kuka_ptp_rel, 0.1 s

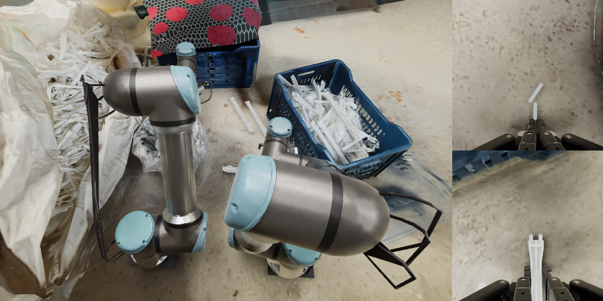R joints 78 -96 148 -142 -91 -101, 320 -177 23, 0 -2 -100, -100 0 0, 16. L joints -83 -127 -89 -53 91 -33, 689 188 14, 2 2 -100, -63 78 0, 3. Camera -156 -32 953, 52 3 -85, 7 -100 0

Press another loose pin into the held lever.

R: GRIP(0.3)
L: PTP_REL {A1 0.00, A2 0.42, A3 0.11, A4 -0.52, A5 -0.01, A6 -0.01}
L: GRIP(0.3)
